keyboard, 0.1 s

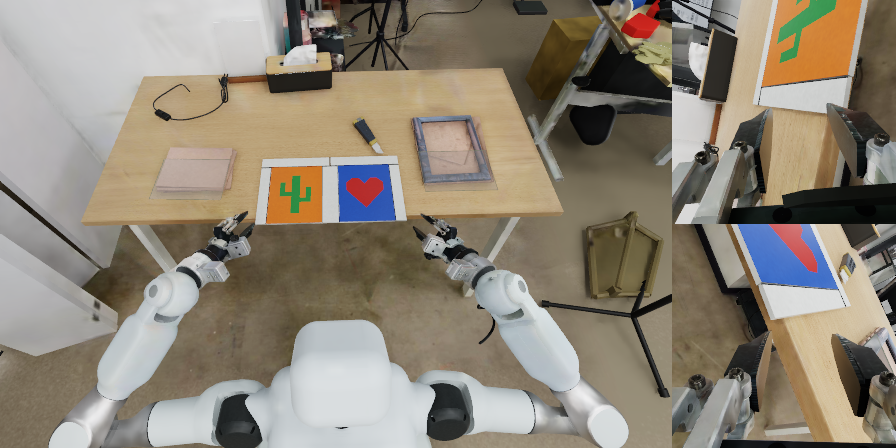R 216 852 559, -42 33 84, 39 -77 50, 41. L -252 837 563, 37 32 87, 27 86 -43, 36. Camera 886, -1 84 55, 100 2 0

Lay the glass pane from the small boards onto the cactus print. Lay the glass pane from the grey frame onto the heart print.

R> a7 r10 w20 i1 e1 l5 x14 L> d7 r12 w20 q2 j4 x10
